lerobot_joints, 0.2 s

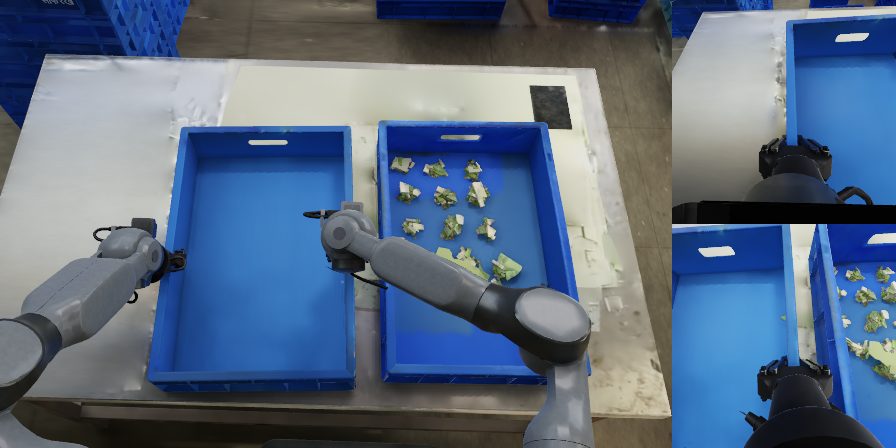R joints 18 79 -67 65 149 -26 66, 611 38 49, 28 2 -96, 2 -100 -1, 14. L joints -49 -42 121 -76 -130 27 -11, 596 416 50, 39 1 -92, 3 -100 0, 17. Camera 110 47 1243, 44 1 -90, 3 -100 0
{"right_j1.pos": 18.4, "right_j2.pos": 79.5, "right_j3.pos": -66.8, "right_j4.pos": 65.3, "right_j5.pos": 148.6, "right_j6.pos": -26.2, "right_j7.pos": 66.3, "right_grip.pos": 15, "left_j1.pos": -49.1, "left_j2.pos": -41.7, "left_j3.pos": 121.2, "left_j4.pos": -76.4, "left_j5.pos": -129.8, "left_j6.pos": 27.3, "left_j7.pos": -11.0, "left_grip.pos": 19}

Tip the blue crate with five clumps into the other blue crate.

{"right_j1.pos": 18.1, "right_j2.pos": 79.6, "right_j3.pos": -67.5, "right_j4.pos": 65.2, "right_j5.pos": 148.0, "right_j6.pos": -26.5, "right_j7.pos": 66.0, "right_grip.pos": 0, "left_j1.pos": -48.9, "left_j2.pos": -41.8, "left_j3.pos": 121.4, "left_j4.pos": -76.0, "left_j5.pos": -129.5, "left_j6.pos": 27.3, "left_j7.pos": -10.9, "left_grip.pos": 0}
